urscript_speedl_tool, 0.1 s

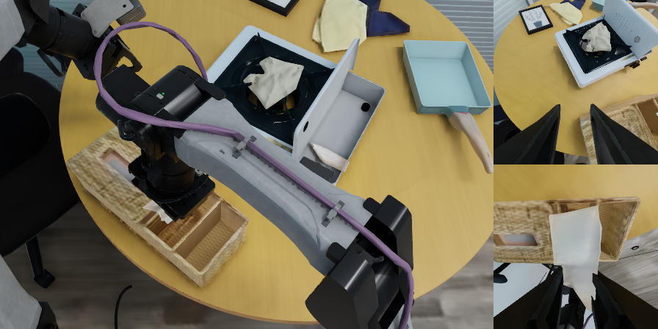R -78 585 260, -11 99 -1, 76 8 -65, 32. L -162 527 489, 55 75 36, 56 -1 -83, 40. Camera 749, 5 87 49, 100 -6 0

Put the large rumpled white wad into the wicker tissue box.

speedl(in_tool([0.021, 0.002, 0.076, -0.16, -0.22, 0.02]), a=5) # right
rq_move(173) # right
speedl(in_tool([0.000, 0.000, 0.000, 0.00, 0.00, 0.00]), a=5) # left
rq_move(142) # left
